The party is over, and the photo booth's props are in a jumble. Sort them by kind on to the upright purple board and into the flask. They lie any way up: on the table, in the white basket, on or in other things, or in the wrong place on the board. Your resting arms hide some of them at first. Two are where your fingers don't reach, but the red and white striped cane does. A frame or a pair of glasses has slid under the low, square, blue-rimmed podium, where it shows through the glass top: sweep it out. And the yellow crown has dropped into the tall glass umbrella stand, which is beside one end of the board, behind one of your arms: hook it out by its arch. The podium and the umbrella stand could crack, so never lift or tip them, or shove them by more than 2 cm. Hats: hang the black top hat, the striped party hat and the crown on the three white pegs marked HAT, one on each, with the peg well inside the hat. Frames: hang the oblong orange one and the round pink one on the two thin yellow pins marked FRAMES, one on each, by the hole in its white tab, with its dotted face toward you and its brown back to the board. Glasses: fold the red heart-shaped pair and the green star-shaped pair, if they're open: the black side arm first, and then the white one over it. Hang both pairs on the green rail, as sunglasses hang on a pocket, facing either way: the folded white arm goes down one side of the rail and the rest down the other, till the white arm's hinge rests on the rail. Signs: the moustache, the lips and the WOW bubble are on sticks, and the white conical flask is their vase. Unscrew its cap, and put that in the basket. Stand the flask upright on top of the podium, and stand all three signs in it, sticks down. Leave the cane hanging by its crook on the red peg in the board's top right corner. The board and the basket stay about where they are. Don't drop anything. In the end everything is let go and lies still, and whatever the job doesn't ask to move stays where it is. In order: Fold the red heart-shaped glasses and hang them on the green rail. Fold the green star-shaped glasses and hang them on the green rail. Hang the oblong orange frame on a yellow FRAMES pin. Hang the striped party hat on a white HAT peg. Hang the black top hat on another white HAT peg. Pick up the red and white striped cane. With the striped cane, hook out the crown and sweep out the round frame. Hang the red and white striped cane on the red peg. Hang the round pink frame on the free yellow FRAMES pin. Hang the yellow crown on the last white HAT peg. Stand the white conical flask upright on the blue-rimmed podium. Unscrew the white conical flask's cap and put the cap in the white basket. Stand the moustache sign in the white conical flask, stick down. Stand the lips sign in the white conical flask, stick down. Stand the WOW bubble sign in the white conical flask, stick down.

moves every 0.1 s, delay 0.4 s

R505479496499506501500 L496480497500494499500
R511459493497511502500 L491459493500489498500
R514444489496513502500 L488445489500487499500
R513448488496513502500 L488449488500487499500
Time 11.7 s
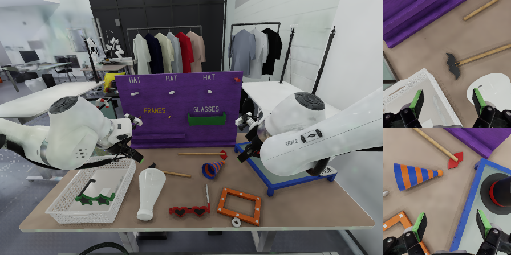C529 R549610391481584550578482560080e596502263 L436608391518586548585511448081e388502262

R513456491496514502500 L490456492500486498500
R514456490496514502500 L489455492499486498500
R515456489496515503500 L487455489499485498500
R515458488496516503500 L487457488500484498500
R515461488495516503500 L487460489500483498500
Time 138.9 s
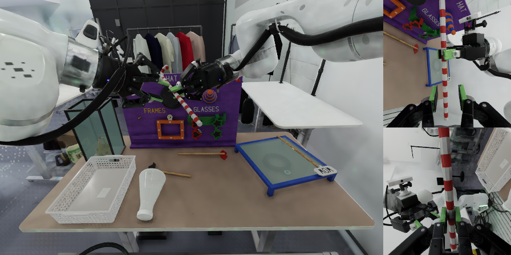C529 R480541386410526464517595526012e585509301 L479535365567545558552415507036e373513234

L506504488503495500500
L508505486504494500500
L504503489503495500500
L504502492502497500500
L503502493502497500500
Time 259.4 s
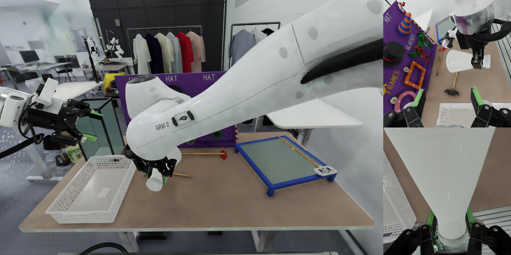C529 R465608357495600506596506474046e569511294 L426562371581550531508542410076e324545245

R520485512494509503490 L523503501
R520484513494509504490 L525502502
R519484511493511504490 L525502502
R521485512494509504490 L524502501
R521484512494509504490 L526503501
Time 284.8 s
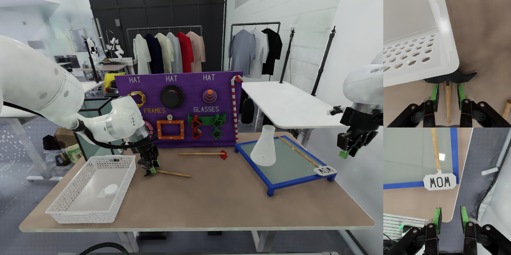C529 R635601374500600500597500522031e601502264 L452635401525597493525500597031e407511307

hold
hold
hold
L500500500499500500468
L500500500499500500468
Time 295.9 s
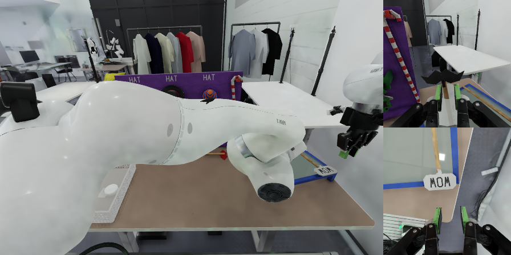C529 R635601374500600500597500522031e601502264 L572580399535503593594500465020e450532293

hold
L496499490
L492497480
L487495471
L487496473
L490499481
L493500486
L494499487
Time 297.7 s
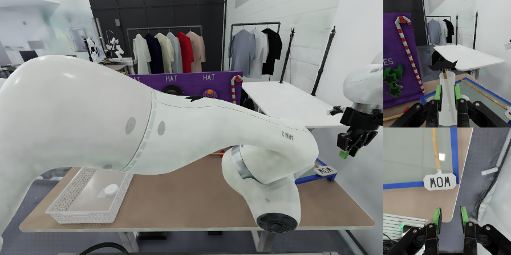C529 R635601374500600500597500522031e601502264 L565579380536503593593500464020e443522285

hold
L490508509496498501540
L481516518492497502540
L476520524490496502540
L485511515494498501540
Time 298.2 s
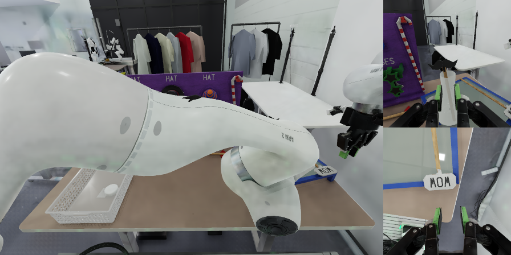C529 R635601374500600500597500522031e601502264 L564579379536503593593500464020e442521285

L487513511494498502535
L483517515492497502526
L476520524490496503517
L485511516494498502509
L487512511494498501500
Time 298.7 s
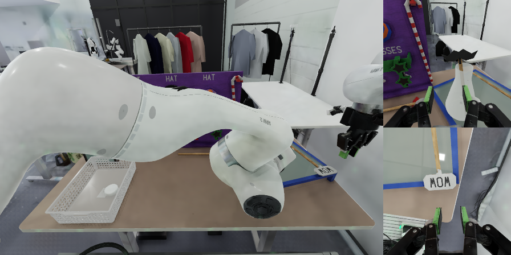C529 R635601374500600500597500522031e601502264 L556586387531515594595498469058e440520288

L484516514493497502500
L476521523490496503500
L485513517493498501500
L488512513494498501500
L485516515493497502500
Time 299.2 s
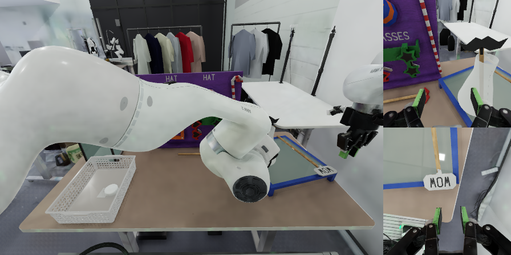C529 R635601374500600500597500522031e601502264 L546595396525529592597497475076e438520292

L478521523490496503500
L486513516493498502500
L488511513494498501500
L485516514493497502500
L477522523490497503500
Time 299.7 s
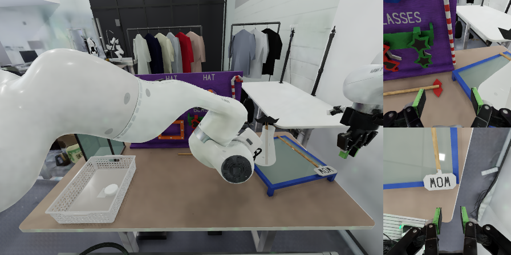C529 R635601374500600500597500522031e601502264 L535604407518543588598497481076e437521297

L486513517493498501500
L489512513494498501500
L486516514493497502500
L479520521490496502500
L486513517493498501500
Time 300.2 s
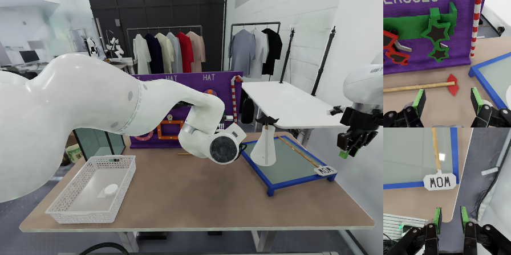C529 R635601374500600500597500522031e601502264 L526611416513554583599497486076e435522303

L492509510495499501500
L494510507495499502500
L490511511495498502500
L491507511496499501500
L496506505497499500500
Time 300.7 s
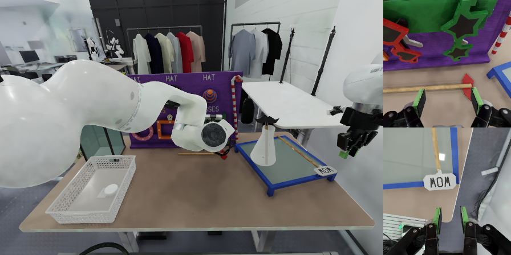C529 R635601374500600500597500522031e601502264 L519618422508563577600498491076e434525308

L497505504
L496504506498499501500
L497504505498500501500
L497504505497500500500
L497505504
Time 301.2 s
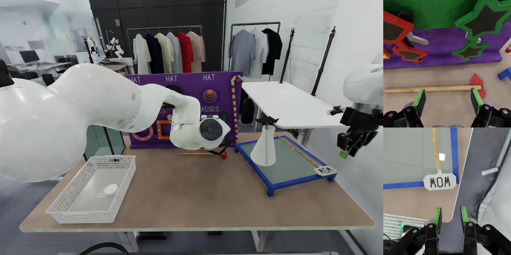C529 R635601374500600500597500522031e601502264 L514622427505568573600499494076e434526311

L498503503498500500500
hold
hold
hold
hold
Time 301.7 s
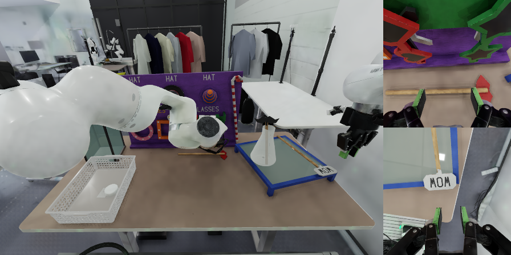C529 R635601374500600500597500522031e601502264 L512624429504571571600500494076e433527313

hold
L501509508
L502517517
L503523521
L504520520
L503514513
L502513508
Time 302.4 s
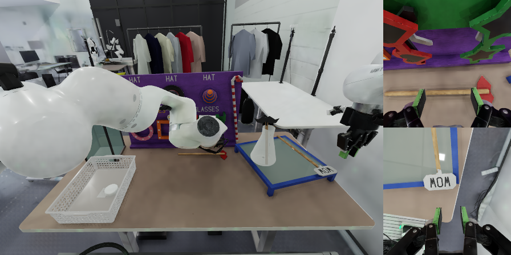C529 R635601374500600500597500522031e601502264 L512627432504571570600500495076e434530315

L501512501
L501509498
L500503490
L499500482
L498498478
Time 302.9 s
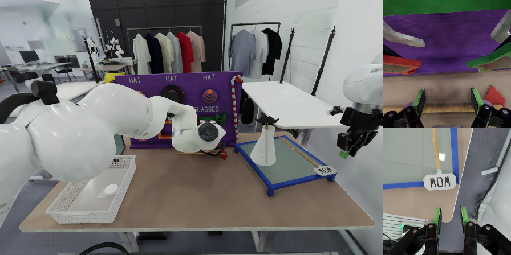C529 R635601374500600500597500522031e601502264 L513636437504572570600500494076e437537320

L497499478
L497500480
L497501479
L498501487
L497500489
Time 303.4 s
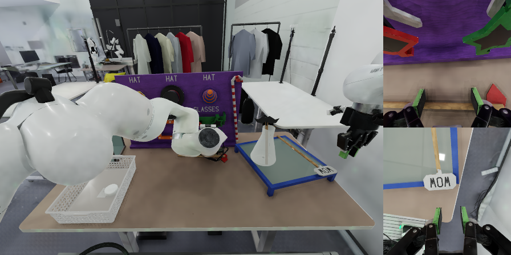C529 R635601374500600500597500522031e601502264 L513637430504571570600500494076e438534317

L497500490
L498499486
L499500490
L498500494
L498500494
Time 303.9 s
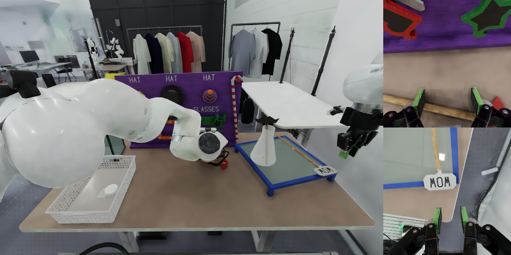C529 R635601374500600500597500522031e601502264 L512637423504571570600500494076e438531313

L498500491
L498500491
L498500492
L498500494
L499500496
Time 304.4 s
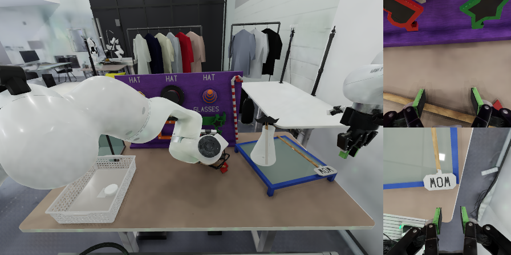C529 R635601374500600500597500522031e601502264 L512637419504571570600500494076e437529311

L499500498
hold
hold
hold
L499485497
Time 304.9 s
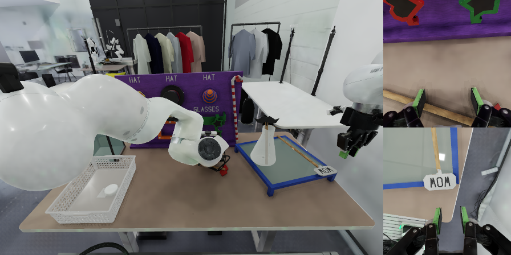C529 R635601374500600500597500522031e601502264 L512637417504571570600500494076e436527309

L499471496
L500466495499496500460
L501475493497492499460
L506491492495488498460
L508494492493485497469
L509496493492483496478
L510496492492483496487
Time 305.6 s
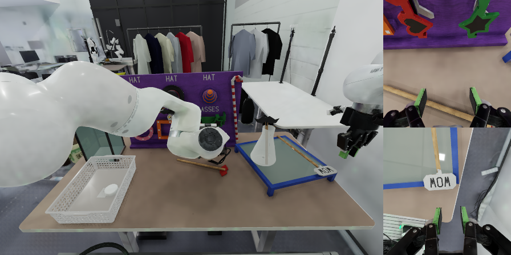C529 R635601374500600500597500522031e601502264 L512626414501572569600498500063e434523307

L510496493493483496500
L510496492493482496500
L511496492493482496500
L511496492493483496500
L511495492493483496500
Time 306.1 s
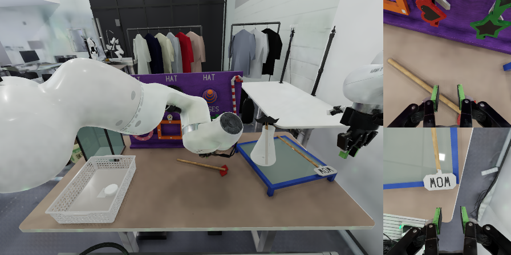C529 R635601374500600500597500522031e601502264 L516623410487580558595493531031e436525306

L509496493493485497500
L507497496495490498500
L506499497495490497500
L505498496495488496500
L505497496495490497500
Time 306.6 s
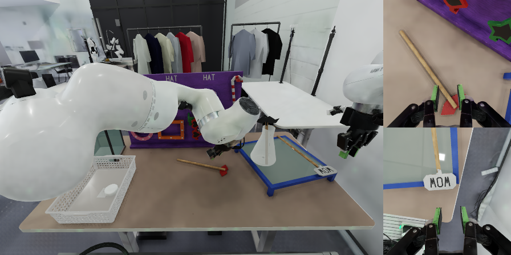C529 R635601374500600500597500522031e601502264 L520621405477588542580492560031e441531308

L505498496494488497500
L505499496493484496500
L504499499492482496500
L504500498493483496500
L503500497493483495500
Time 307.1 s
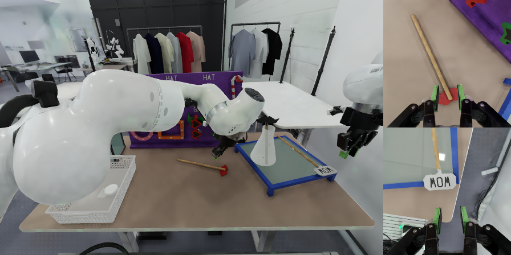C529 R635601374500600500597500522031e601502264 L522620403475592530565493576031e445537312

L503498498493483495500
L502498500495491497500
L503500501
L503501498
hold
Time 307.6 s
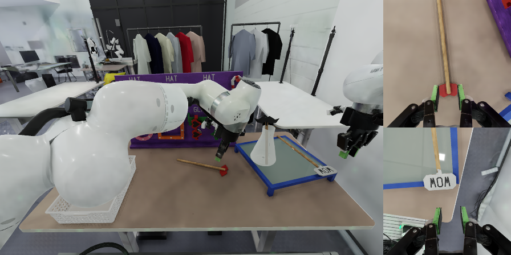C529 R635601374500600500597500522031e601502264 L523620401476596510536499593031e447545316

hold
hold
hold
hold
hold
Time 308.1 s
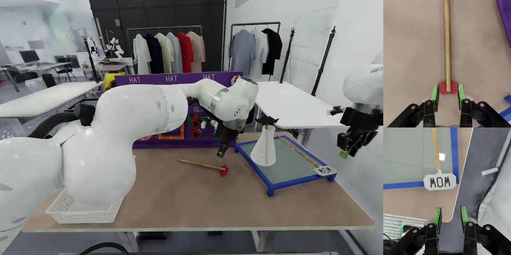C529 R635601374500600500597500522031e601502264 L523620401476597508535500594031e448548318

hold
L498513501
L496523502
L496528502
L497517502
L498511500
L498510501
L498511501
L498509501
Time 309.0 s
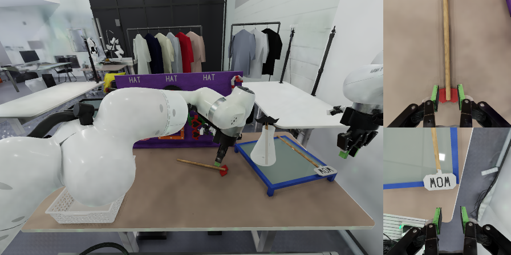C529 R635601374500600500597500522031e601502264 L522629402477597508536501593031e447548319

L499508501
L499507501
L499507501
L498507501
L499505501
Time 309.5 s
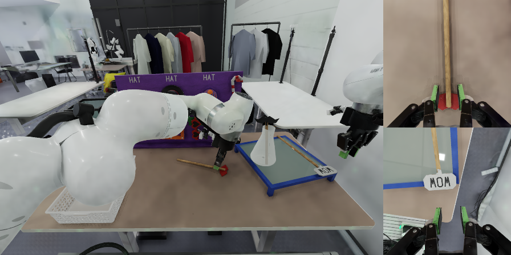C529 R635601374500600500597500522031e601502264 L521634402477597508536501593031e447548319

L500502501
hold
hold
hold
L500500501500499500469
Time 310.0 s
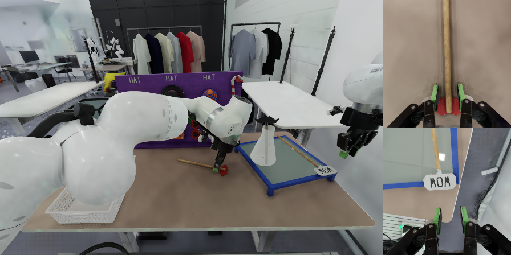C529 R635601374500600500597500522031e601502264 L521636402477597508536501593031e447548319

L500500501500499500469
L499500500500500500472
L500500499500500500481
L500500499500500500490
L500500500500500500491
L499500500500500500491
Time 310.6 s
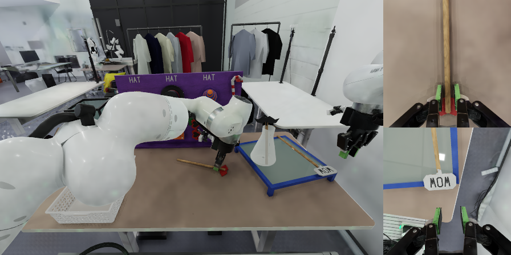C529 R635601374500600500597500522031e601502264 L521636403477597508535500594009e447548319

hold
hold
hold
hold
hold
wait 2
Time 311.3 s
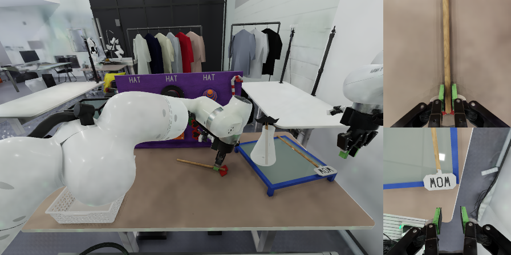C529 R635601374500600500597500522031e601502264 L521636402477597508535500594009e447547319

hold
L501484500
L501468500
L504456492499498496491
L508458484499497492491
L514461475499496487491
L518459470499495484491
L519458467498495482491
L517459469498495482491
L518461472499494482491
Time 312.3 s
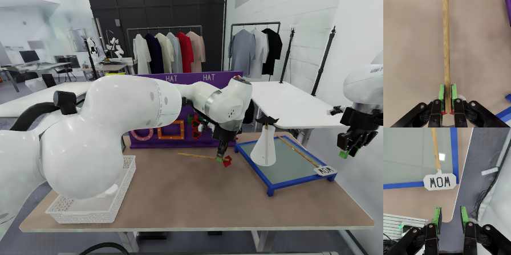C529 R635601374500600500597500522031e601502264 L525617397488599507531497595009e442537314

L519460474499494483491
L521459478499495482491
L521459483498495482491
L520460490498494482491
L521459494498494482491
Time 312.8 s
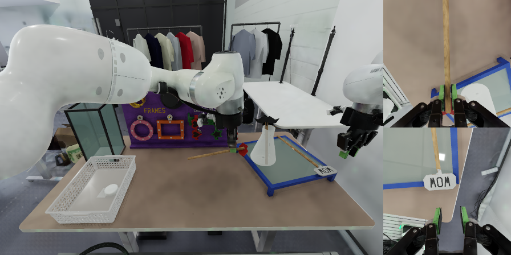C529 R635601374500600500597500522031e601502264 L536594382520598506519490598009e429519304

L522458497499494481491
L522459498499495481491
L523459502499495482491
L523459506498495482491
L523458512498495481491
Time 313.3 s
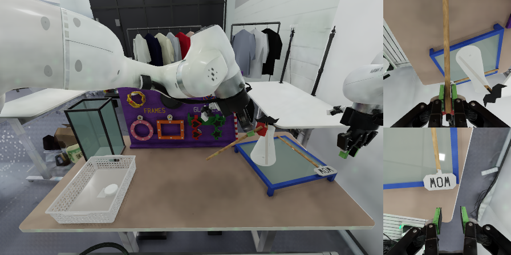C529 R635601374500600500597500522031e601502264 L548571377551586508505488599009e421512298

L524459516499495481491
L525460523499495481491
L527460527499495481491
L526459531499495481491
L526459531499495481491
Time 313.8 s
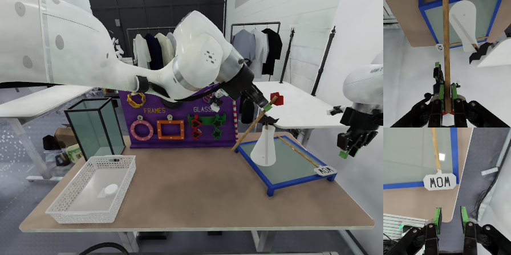C529 R635601374500600500597500522031e601502264 L559549381576564513490491599009e421512298

L526458530499496481491
L526459531499496481491
L517475519499498489491
L507492506500499496491
L499499498
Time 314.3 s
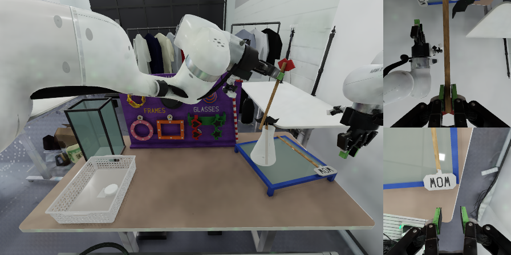C529 R635601374500600500597500522031e601502264 L571528396591536521478498598009e427518305

L499498498
hold
hold
hold
hold
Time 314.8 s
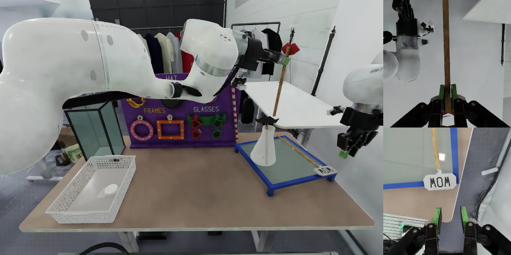C529 R635601374500600500597500522031e601502264 L575521401594526523476501597009e432523309

hold
hold
hold
hold
L500505501500501500491
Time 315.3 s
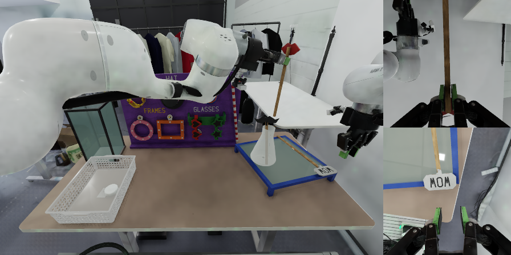C529 R635601374500600500597500522031e601502264 L575522401594526523476501597009e432524310

L501510501501502500491
L500519501
L500523500
L499525499
L499524499
L499526500
L500528500
L500531499
